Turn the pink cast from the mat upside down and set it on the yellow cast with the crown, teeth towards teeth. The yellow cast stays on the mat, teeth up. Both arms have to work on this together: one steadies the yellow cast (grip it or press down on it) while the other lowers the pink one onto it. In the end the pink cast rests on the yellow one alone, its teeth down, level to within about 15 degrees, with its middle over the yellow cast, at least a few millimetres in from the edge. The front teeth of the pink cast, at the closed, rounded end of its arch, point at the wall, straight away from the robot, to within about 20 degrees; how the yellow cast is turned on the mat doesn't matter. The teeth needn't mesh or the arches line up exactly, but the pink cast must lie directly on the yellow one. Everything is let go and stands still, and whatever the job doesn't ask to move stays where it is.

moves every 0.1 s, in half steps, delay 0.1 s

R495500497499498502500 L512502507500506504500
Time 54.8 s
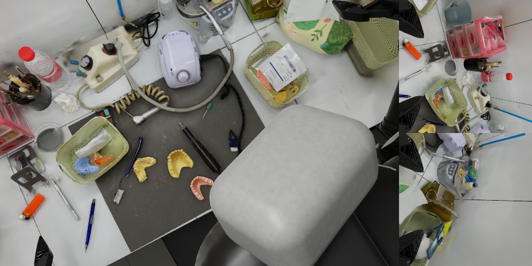C581 R578705371435557551560497580093e600701266 L401709231487561578599503514092e487688154

R489498491496498502500 L525504512499514506500
R480498483492494505500e533492496 L543512521497528512500
R473496479491492507500e545488499 L554514527496538519500e505462456
R470498473486490508500 L564522526493544519500e496454447
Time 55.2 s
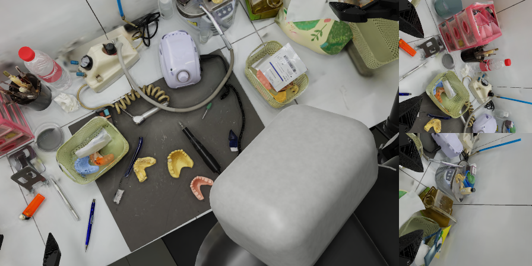C581 R575704369432556547558502582093e602700266 L407709235493560580599512499092e489686152

R460496469481486512500 L567524523492548521500
R455494469480484514500 L568524526492548521500
R455496469480484514500e540484514 L568524526492548521500e469464466
R456496467482484515500e544482512 L570522527494550522500e460462465
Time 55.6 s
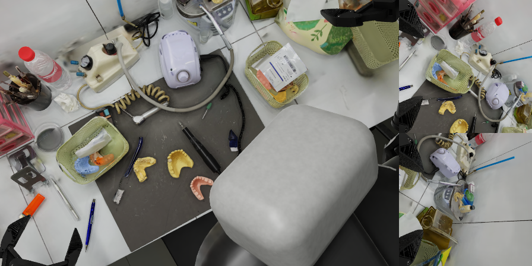C581 R566703363423555532549518585093e607698269 L420713241510564576590527466092e487680145

R462502466481486512500 L570526523494550522500
R458502466479486513500 L568526522494550522500
R455496466479484516500 L570524523494550522500
R456496467479484516500e520486517 L569524524494550522500
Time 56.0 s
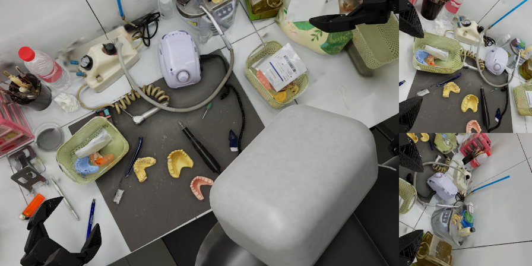C581 R558703356415550516537536586093e612696272 L434717246524570567566539435092e479674141

R456498467480484514500e523486516 L570524523494550522500
R461502468481486512500 L570524523496550523500
R456502467479486516500 L570522523496550523500
R455500466479484516500e506494517 L567522523496550523500
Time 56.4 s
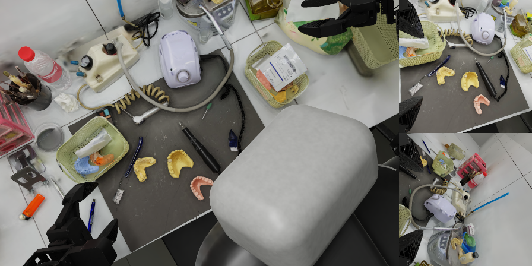C581 R549703349409541499522551583093e614694275 L448723251533578554531544416092e468673142

R455500466479484516500e510490518 L568524522496552523500
R459502467479486513460 L568526519496552523487
R456504467479486513460 L566524518496552523487
R455500466479484516464 L564524517494552522490
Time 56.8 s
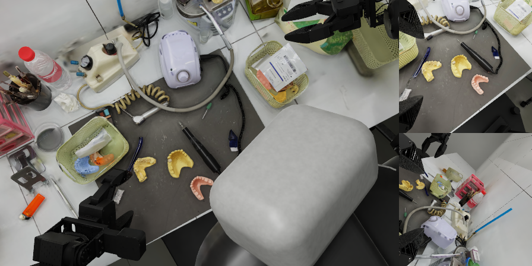C581 R539703342406530484507565576081e614693278 L461728255535585538492543410088e455673147

R455500466479484516480e498496515 L564526517496552523500
R455500466479484516494e502494517 L562528513496554523500
R461504468480484514500 L563528511496554523500
R456506467480486514500 L556530512495552525500
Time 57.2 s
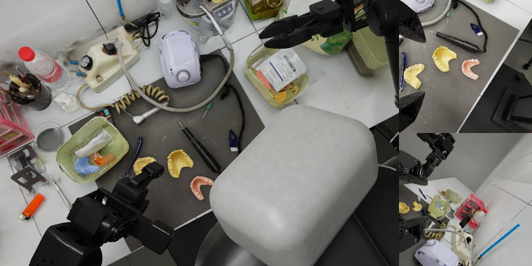C581 R530703335406515470491576565053e613693281 L473734257531593522452535419080e441676160

R455504466479486516500 L556530512496552523500
R456502465479484516500e492498518 L555528514497552521500
R455502466479484516500e494494522 L551530512496552523500e489534598
R460508469481484512500 L547530511496552523500e489524598
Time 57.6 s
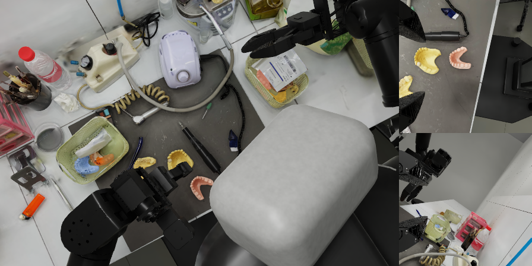C581 R521703327409499458476582551053e609694284 L483740259519598508421520442080e438684177

R458508468481486512500 L543532506496552523500
R464502474484488511500 L540534507495548520500
R469502477487490511500e491498516 L539534504496542519500e506514580
R477500484493494508500e501494514 L530530504497526512500e494500557
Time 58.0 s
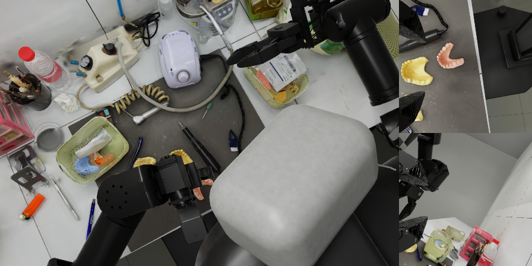C581 R514704322414486451464585538053e604694287 L491747260504600501404504473080e439689194

R487508487495496501500 L522526499499514506500
R492502493 L510514499
R497498498 L505504499e494496506
Le492494505
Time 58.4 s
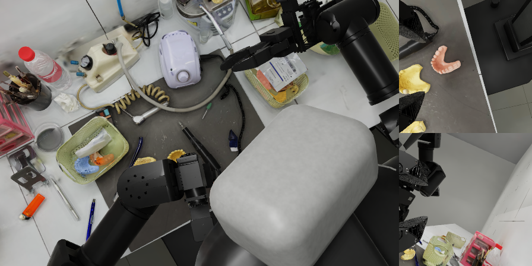C581 R511705320415482450462586534053e604694288 L495751260500600500402500482080e439689201

hold
hold
hold
L510512492
L521522484500502500500
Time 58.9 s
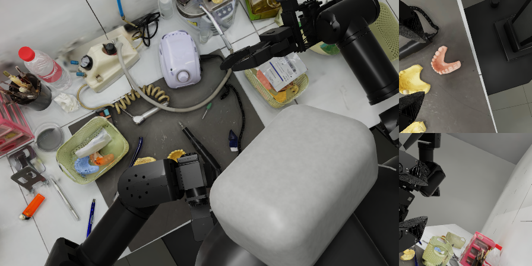C581 R511705320415482450462586534053e604694288 L495751260500600500402500482080e438689201

L526542480498504499500e498498503
L521556484498506499500e496496507
L503552488
L502542492
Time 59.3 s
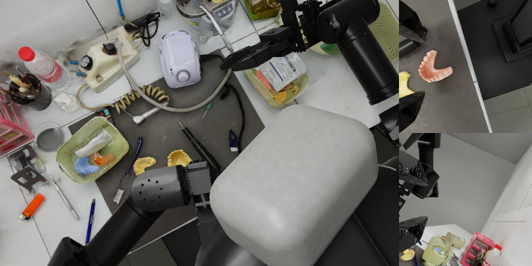C581 R511705320416482450461586534053e604694288 L499760257500600500401500485080e439689201

L502530497
L502522497
L501516498
L503512499e492494509
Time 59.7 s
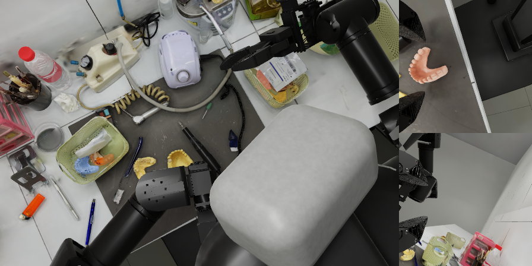C581 R511705320416482450461586534053e604694288 L498765257500600500401500485080e439690201

L503508499e490494508
L497504498
hold
hold
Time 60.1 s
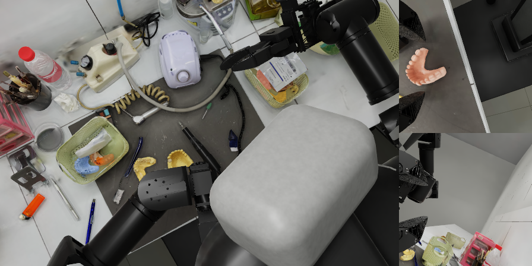C581 R511705320416482450461586534053e604694288 L499767257500600500401500485080e439689202

hold
hold
L499500502500500500468
L499500502500500500468
L500500500500500500474
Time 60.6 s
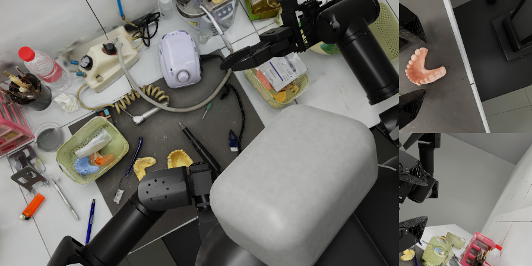C581 R511705320416482450461586534053e604694288 L499767257500600500401500485069e438689202

L498496499500500500486
L500496500500500500486
L500496500500500500486
R498502499 L501482503502498497490
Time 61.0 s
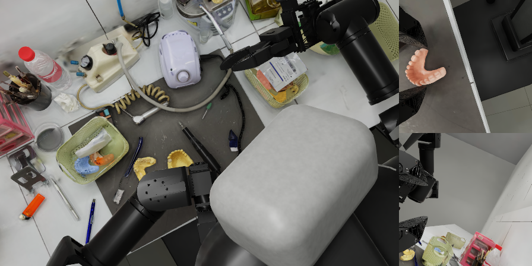C581 R511705320416482450461586534053e604694288 L498766257500600500401500485063e438689202

L501466503503496495490
R497502498 L499454506510488483490
R497504498 L500452507517482468490
R495504497e512494507 L492450509520480463490
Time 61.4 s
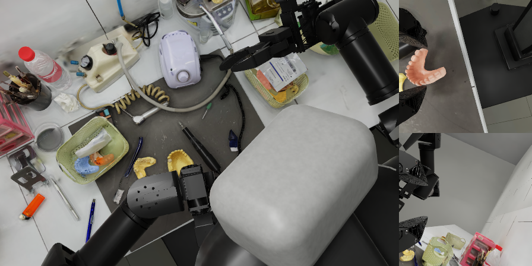C581 R511705319416482449461586534053e604694288 L500759258510599505403511480063e434685197

R492506498e512492507 L487450513522478462490
R493510496 L485448517522476462490
R490508494 L486450515521476461490
R490506494 L486450520521476461490
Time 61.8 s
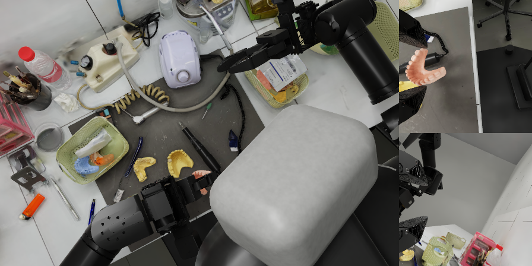C581 R509705318416482449461586534053e605693289 L500748261538589525416544469063e425671181

R490506494 L485452521520476463490
R488506493 L487452527519478465490
R488508493 L490454529520478463490
R488508493e502498501 L489454535520478463490
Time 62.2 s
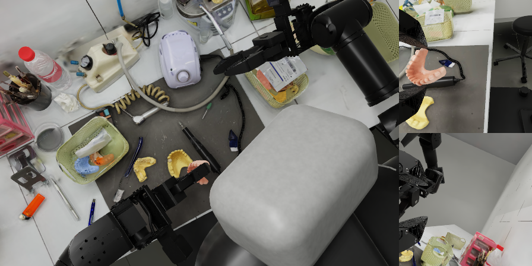C581 R507706317416482449461586534053e604694288 L498737268556569546439572466063e420659172

R488510493e503498502 L488456537517478463490
R490510494 L489454547518478462490
R490508494 L490454548518478462490
R490506494 L493454556520478463490
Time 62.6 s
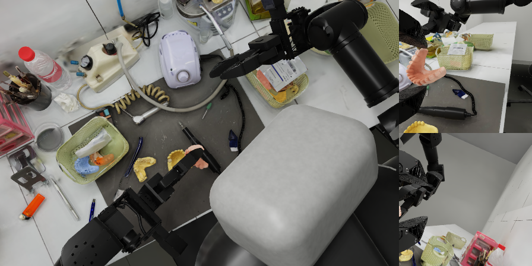C581 R505707316416482449461586534053e604694288 L497726277563543564468590471063e421656169

R491506495 L495452560520480463490e528550496
R491506495 L495452567519480465490e535562500
R493506496 L493450570519478465490
R493506496 L496450574519478465490
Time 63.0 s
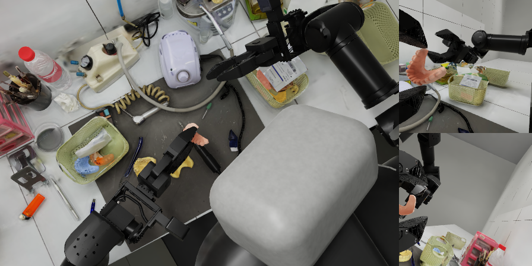C581 R503708315416482449461586534053e603694288 L496715289561516578497598482063e426666169

R495506497 L497452577517480463490
R495506497 L498454575517484468490
R495506497 L501458570515486474490
R497506498 L503470550510490483490
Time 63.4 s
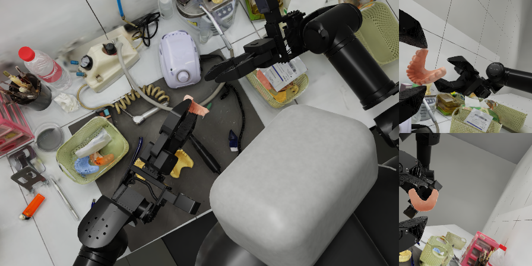C581 R502708314416482449461586534053e602695287 L495706304551493586522598495063e433678174

R497506498 L501480533504496489490
R497504501 L499490518
R497504501 L500496507
R500504500
